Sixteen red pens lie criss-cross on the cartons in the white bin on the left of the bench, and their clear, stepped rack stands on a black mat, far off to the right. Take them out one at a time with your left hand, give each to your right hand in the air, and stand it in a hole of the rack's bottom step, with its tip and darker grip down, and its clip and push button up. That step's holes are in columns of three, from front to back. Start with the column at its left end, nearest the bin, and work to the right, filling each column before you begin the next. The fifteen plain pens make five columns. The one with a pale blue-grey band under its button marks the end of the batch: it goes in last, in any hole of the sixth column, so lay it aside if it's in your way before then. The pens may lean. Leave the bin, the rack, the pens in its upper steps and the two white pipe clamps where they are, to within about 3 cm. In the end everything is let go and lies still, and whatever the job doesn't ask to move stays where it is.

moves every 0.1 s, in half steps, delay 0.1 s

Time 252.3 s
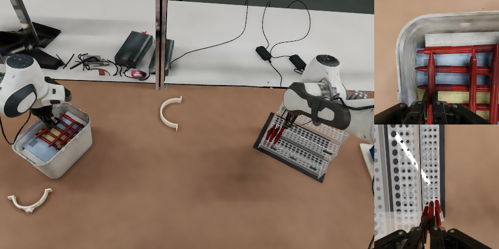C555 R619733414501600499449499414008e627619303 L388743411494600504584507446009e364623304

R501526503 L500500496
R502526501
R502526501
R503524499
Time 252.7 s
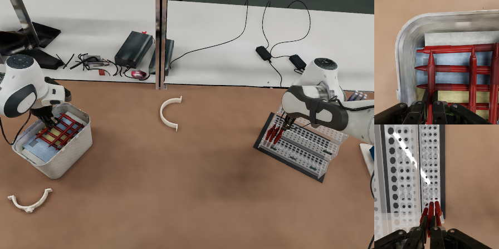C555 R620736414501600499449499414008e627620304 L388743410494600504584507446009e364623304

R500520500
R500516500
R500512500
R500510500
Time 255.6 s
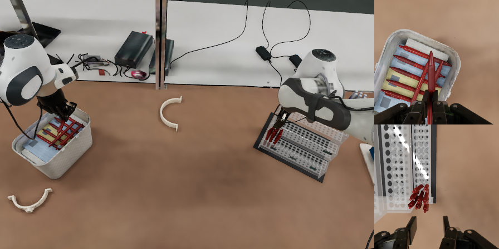C555 R606723412495600500453498412044e624616298 L412719403509600504599492490009e368616292

R437464457499486521500 L562490479494466483491
R430462453500484523500 L567490477492462481491
R444470457499484521500 L558492481494470483491
R439466454499484521500 L563490480492468481491
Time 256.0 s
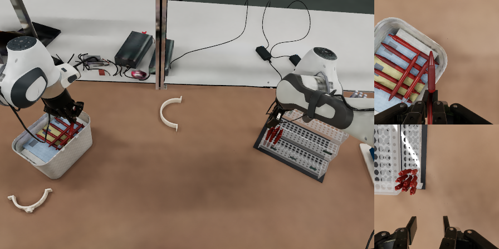C555 R596719409485599500458493410044e624615296 L420718401514599504599485507009e369615291

R431464452500482523500 L569490478491462480491
R446468458500486519500 L555490482493470484491
R438466456502484520500 L563490480492466481491
R430464453503482523500 L569488478491462480491
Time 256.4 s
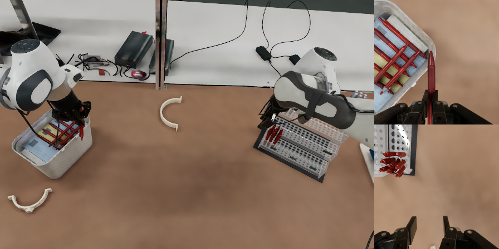C555 R587716405477597499463490407044e623614293 L427718399520598504595480524009e370615291

R446468458502486520500 L558490481491470483491
R440466457504484521500 L562488479490468482491
R432464454504484524500 L569488478489464479491
R445468460503486518500 L557488483490470482491
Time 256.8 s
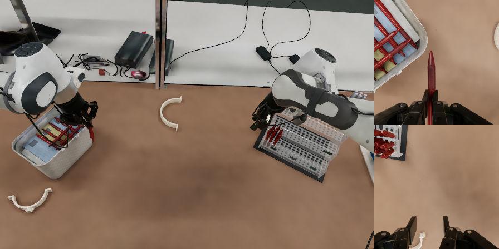C555 R577713402468595498470488405044e622613290 L435717396526596504588474541009e372615290

R439466458505486519500 L561488480490468482491
R431464456505484522500 L569488478486462480491
R445468463505486519500 L557488483489470484491
R440466459507486520500 L563488480487468483491
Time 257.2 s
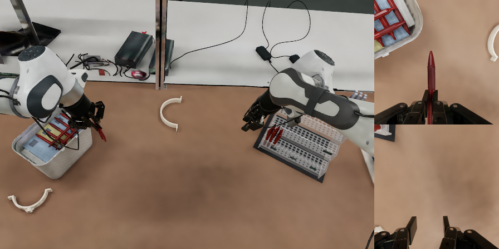C555 R569710398461592497476487404044e622612288 L442717394531595504579472554009e373614290

R432464457507486523500 L569486478485464479491
R447468464508488519500 L557488483487470483491
R441466462509486520500 L561488480485468482491
R432464462510486522500 L568488480484464481491
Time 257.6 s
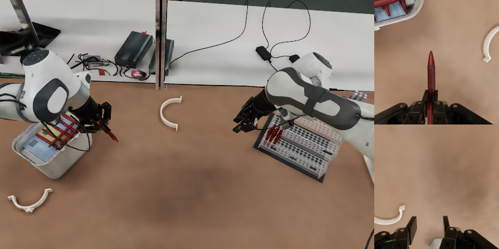C555 R560707395453588496482486403044e621611286 L450716392537593504567471568009e374614289

R447470468509488520500 L558488486487472483491
R442468465511488521500 L564488483485470482491
R433466464513488522500 L570488481482466480491
R449470469512490519500 L558490486484472484491
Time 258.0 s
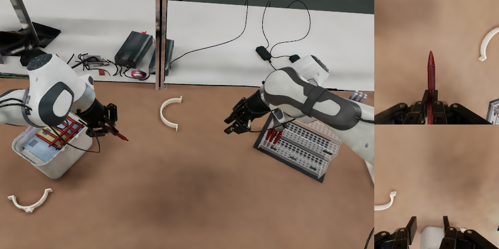C555 R549703391444582495490487401044e620610284 L458715389543590504552472581009e375614289

R441468467512490519500 L563492484483470482491
R435464465513490522500 L570490484479466480491
R448470471512492519500 L561492488483472482491
R441470469514492520500 L568494487481470481491
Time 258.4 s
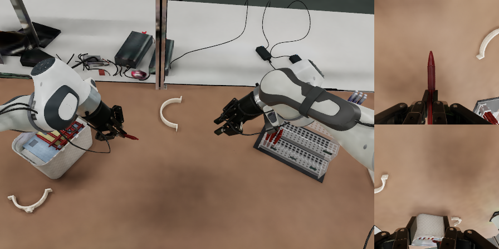C555 R539700387436577494496489401044e619610283 L465714386548588504537476590009e376614289

R433470467515490521500 L575494487478466478491
R449474472513492517500 L563496491481472481491
R441478469513492517500 L569498490479472480491
R432478469514492520500 L576496490476468478491
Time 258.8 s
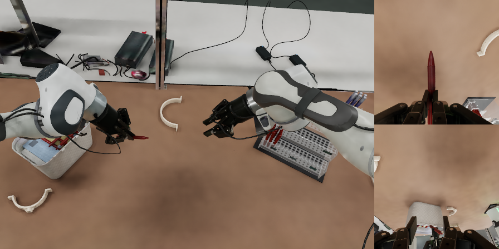C555 R530698384430572494501493400044e618610282 L473713383553585504522482596009e378615289

R447480475513494517500 L564498494481474481491
R440490476512496514500 L576498490478472482491
R432496478511496513500 L587496487475468480491
R446498481508496510500 L575496491478474482491
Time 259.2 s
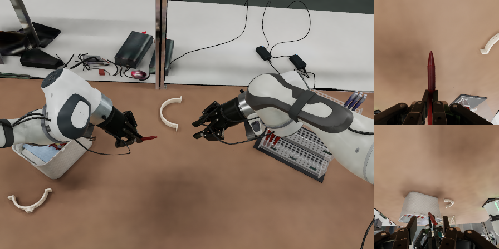C555 R522696381426567495504496400044e617610282 L479713381557582504508489599009e379615289

R447508487508498507500 L581494490483482482491
R454514496506498506500 L577494493486486485491
R457520502506500506500 L579492496488488486491
R465518504503500507500 L570492500491490488491
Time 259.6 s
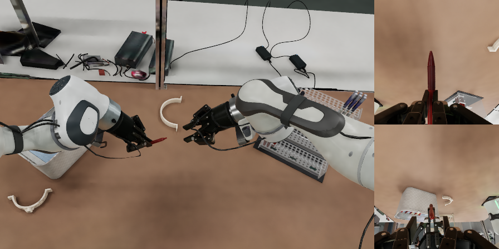C555 R514698377425566495505498400044e615610282 L488713377561579504498497600009e381616290

R465518507503500507500 L554492507493494489491
R467514508503498507500 L539494512495496490491
R466510510506498506500 L530494516493498491491
R466508510506498506500 L528494515495498492491
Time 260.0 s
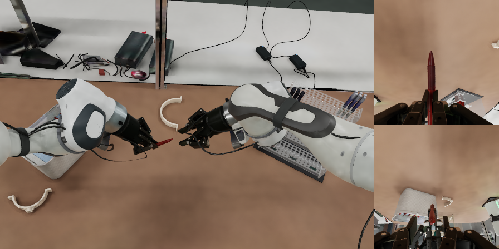C555 R511702377425566495505498400044e614611284 L492712376561579504496498600009e382616290

R471500513505500508500 L527494514495498492491
R471498513505500508500 L527496514495498492491
R472498516505500508500 L523496512495500492491
R470500515505500508500 L516500508496500495491
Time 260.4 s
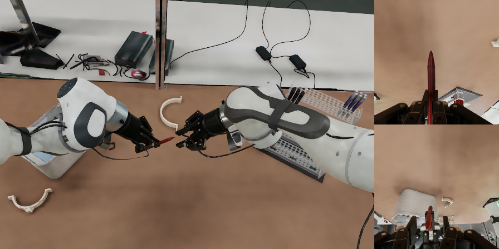C555 R509703376425566495504498400044e613612285 L494712378563577504494499600009e383617292

R468502514505498508500 L510500503
R473500514505498508500
R476496516505498508500 L498498496
R481492516505500508500 L496496495
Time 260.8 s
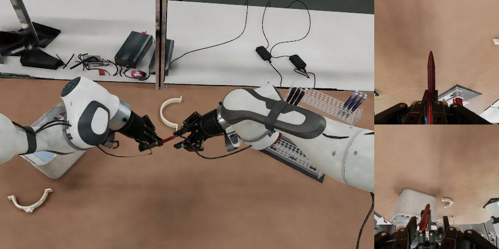C555 R508705376425566495505498400044e613612286 L496712379564577504494500600009e384618293

R482490515505500508500 L494496494
R483490513503500507500 L493498496
R483490513503500507500 L493498496
R486492512504498505500 L495498497
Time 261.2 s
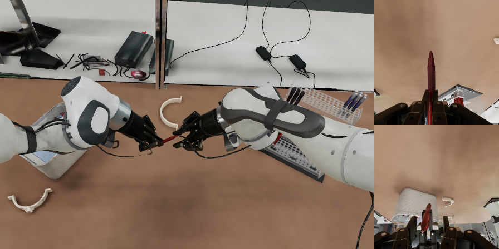C555 R507704377425566496504498400044e612612287 L496712379564577503495501600009e384618293

R489496510 L495498497
R496500507 L495498497
L495498497
L495498497
